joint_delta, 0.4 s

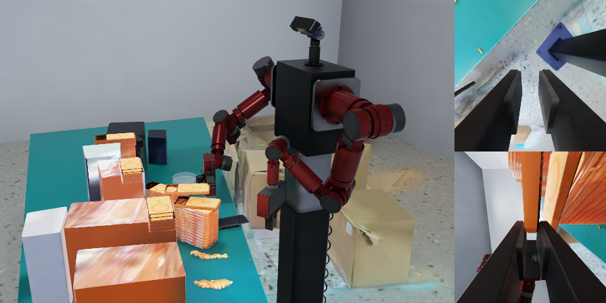R joints 145 -85 -15 59 47 33 -73, 437 44 198, 24 97 1, -1 1 -100, 10. L joints -87 -109 143 -119 19 130 9, 277 243 102, 1 0 -100, -76 -65 0, 17. Camera 937 1620 935, -32 -88 -34, -94 34 0

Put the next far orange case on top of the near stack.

R527430388372493608591490 L500500500500500500500499
